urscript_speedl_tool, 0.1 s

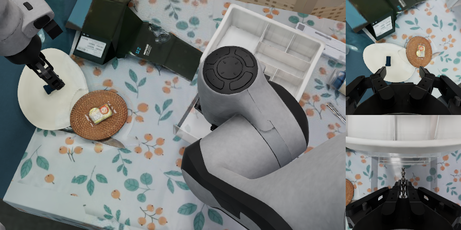R 111 702 323, 12 97 22, 87 0 -48, 10. L -278 691 444, 13 98 11, 65 0 -76, 80. Camera 862, 0 90 44, 100 0 0

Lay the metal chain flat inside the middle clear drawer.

speedl(in_tool([0.003, -0.001, 0.008, 0.00, 0.00, 0.00]), a=5) # right
rq_move(254) # right
speedl(in_tool([0.003, -0.009, 0.002, 0.00, 0.00, 0.00]), a=5) # left
rq_move(17) # left
